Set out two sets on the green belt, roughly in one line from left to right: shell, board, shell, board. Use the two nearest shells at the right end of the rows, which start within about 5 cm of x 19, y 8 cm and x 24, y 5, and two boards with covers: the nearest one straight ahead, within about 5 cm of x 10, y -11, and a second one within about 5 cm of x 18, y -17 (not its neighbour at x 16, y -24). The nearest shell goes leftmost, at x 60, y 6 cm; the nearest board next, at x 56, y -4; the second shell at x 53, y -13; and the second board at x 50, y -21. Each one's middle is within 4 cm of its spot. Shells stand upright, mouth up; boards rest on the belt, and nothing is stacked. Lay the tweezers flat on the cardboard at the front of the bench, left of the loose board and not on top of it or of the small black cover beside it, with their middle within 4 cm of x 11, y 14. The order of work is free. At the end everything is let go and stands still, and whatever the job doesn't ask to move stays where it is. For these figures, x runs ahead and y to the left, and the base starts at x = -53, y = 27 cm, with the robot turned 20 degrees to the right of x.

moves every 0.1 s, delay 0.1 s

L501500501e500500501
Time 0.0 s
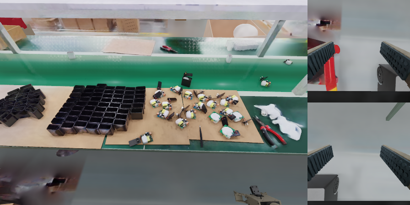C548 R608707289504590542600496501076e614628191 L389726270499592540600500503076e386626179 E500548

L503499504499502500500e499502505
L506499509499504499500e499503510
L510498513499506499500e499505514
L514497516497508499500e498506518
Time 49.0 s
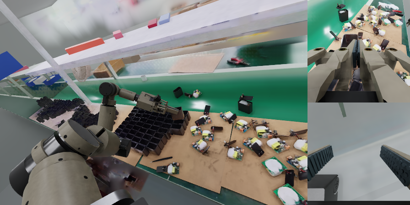C535 R612707187535590524564496423076e540629121 L488620388577562483494481402001e398606356 E555550

L533512539494483506499e510486518
L532513540496482507499e511484518
L532513542498481507499e511483518
L531512543500482505499e511482518
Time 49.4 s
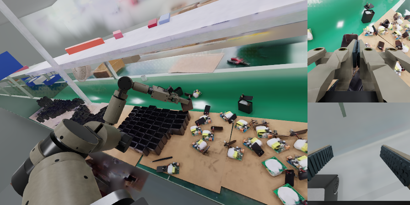C535 R612708187535590524564496423076e540629121 L500626405573568499521476405001e402600363 E555550

L529510542503484504499e511481517
L527508540505485503499e511481516
L526504536507487501499e510481514
L524500532508489500499e509481513
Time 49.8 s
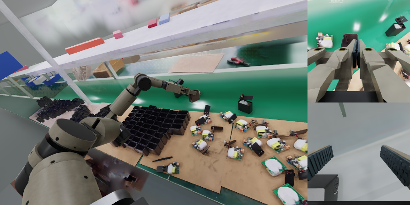C535 R612708187535591524564496423076e540629121 L513629423568570521544484412001e407592370 E555550

L523498528508492499499e509481512
L522496521508495498499e508483510
L521495515508497498499e507484509
L519496510507499498499e506485508
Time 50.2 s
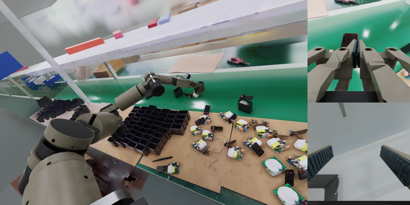C535 R612707187535590524564496423076e540629121 L523628433568564536552493415000e411585374 E555550

L517496506507500497500e505487506
L514497502506501498500e504489505
L510499499503502499500e504491504
L508499499502502499500e503493503
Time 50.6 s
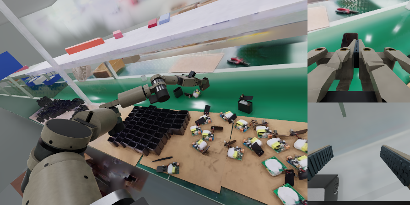C535 R612707187535590524564496423076e540629121 L529627434570559540550499414000e413580377 E555550

L504499500e502496501
Le500499500
hold
hold
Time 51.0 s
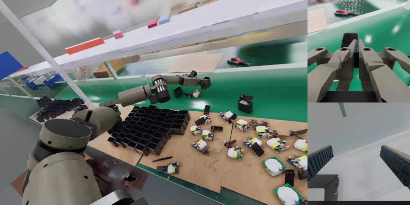C535 R612707187535590524564496423076e540629121 L530626434571558540550499413000e413580377 E555550

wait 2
L501506500
L501512500
L500513500501500500500
L500513500
L500514500
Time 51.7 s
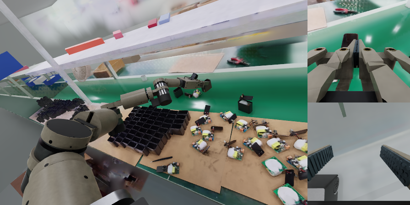C535 R612707187535590524564496423076e540629121 L531633434571558541550500413000e414583376 E555550

L500508500
L500508500
L500512500e502513494
L500513500e502514493
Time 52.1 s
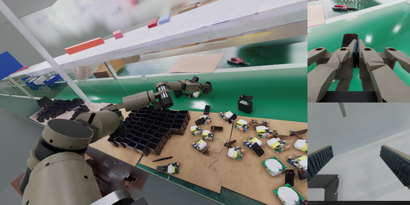C535 R612707187535590524564496423076e540629121 L531637434571558541550500413000e415586374 E555550

L500513500
L500513500
L500508500
L500506500
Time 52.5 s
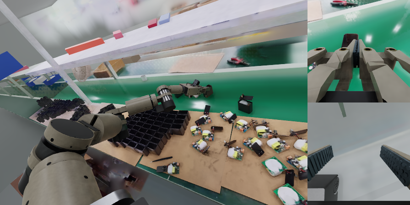C535 R612707187535590524564496423076e540629121 L531642434571558541550500413000e416590372 E555550

L500508500
L500505500500501500520
L500501500500501500519
L500500500500500500514
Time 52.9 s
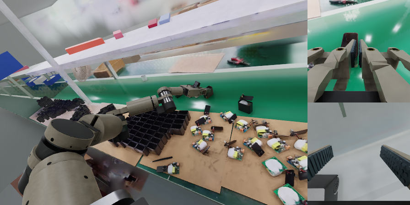C535 R612707187535590524564496423076e540629121 L531644434571558540549500413018e416590372 E555550

hold
hold
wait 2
L500494500
L500488500
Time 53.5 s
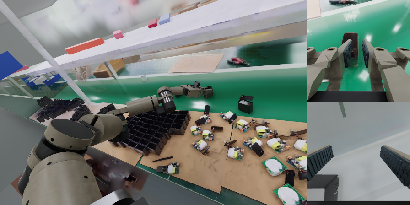C535 R612707187535590524564496423076e540629121 L531642434571558540549500413019e415589373 E555550

L499471490501500500540
L499456480501500500540
L499459470500493499537
L499464461500486499518
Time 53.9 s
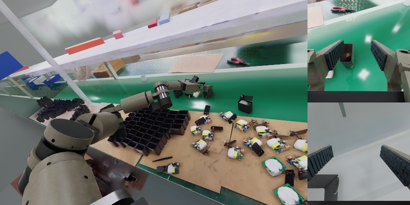C535 R612707187535590524564496423076e540629121 L530627426568558544554501416060e415589373 E555550

L501468456499485499507
L501467455500486499500
L502466454500486499500
L501468455500485499500e556513479
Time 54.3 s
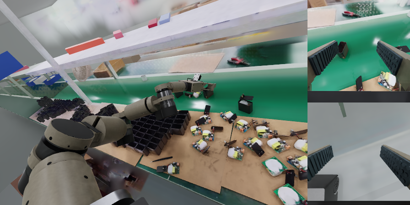C535 R612707187535590524564496423076e540629120 L528614408556558560573501431067e425596368 E555550

L503480474500493498500e534509485
L505495492
hold
hold
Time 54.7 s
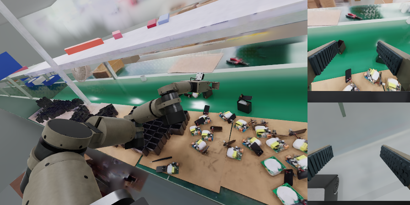C535 R612707187535590524564496423076e540629121 L529609401553557563577500436067e436600363 E555550

hold
L500503498e502502498
L503513490500500501500e505510490
L506524480499500502500e509520480
L508533469499501502500e511529470
L509540459499501502500e510535460
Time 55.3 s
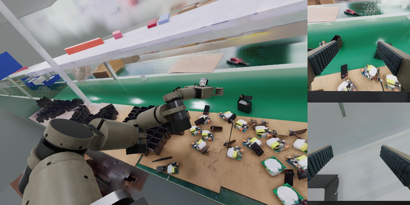C535 R612707187535590524564496423076e540629121 L532618393552558563577501436067e439607354 E555550

L507543450498500502500e511537450
L504540444498499502500e509536442
L501535441498499502500e507531436
L498529439497498501500e504526432
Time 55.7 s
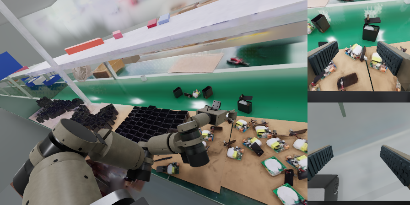C535 R612707187535590524564496423076e540629121 L534635370549561562577502437067e442621331 E555550

L494521440497497501500e503519431
L491512446497496501500e501511434
L490506453497495500500e501505439
L490501461498495500500e500500447
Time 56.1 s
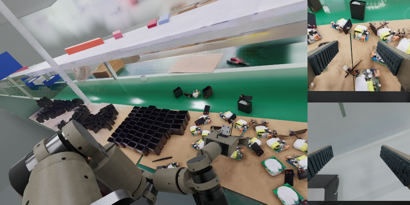C535 R612707187535590524564496423076e540629121 L530640344544563564582500443067e444627302 E555550

L490499470498496501500e500497458
L492497479498496501500e501496469
L496498489e500497482
L499499496e499499494
